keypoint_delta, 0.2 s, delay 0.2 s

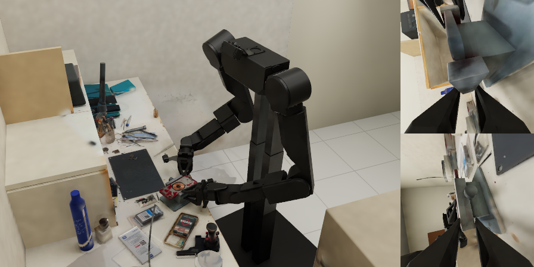R -72 1198 1424, -6 26 -96, 2 96 26, 28. L -64 1199 1306, -95 22 23, 18 96 -20, 26. Base. Camera 1261, 0 56 83, 100 0 0

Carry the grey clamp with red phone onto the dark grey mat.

R495474506497533508499478494 L489472504500488510508539500 B500500500
